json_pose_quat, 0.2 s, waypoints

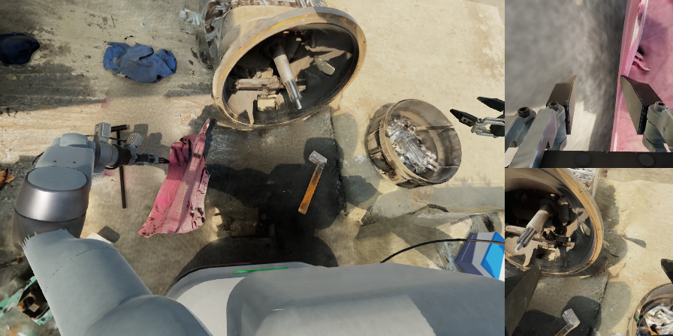R 419 -456 549, 75 30 -59, 37 -93 0, 101. L 405 286 40, 8 -71 -70, -14 -70 70, 39. Camera 150 196 1028, 22 -23 -95, -6 -97 22
{"right": {"position": [0.419, -0.456, 0.549], "rotation": [0.087, -0.877, -0.167, -0.442], "gripper": 0.101}, "left": {"position": [0.405, 0.286, 0.040], "rotation": [0.383, 0.920, -0.048, 0.061], "gripper": 0.039}}

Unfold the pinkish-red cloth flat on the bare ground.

{"left": {"position": [0.405, 0.284, 0.040], "rotation": [0.379, 0.922, -0.046, 0.064]}}
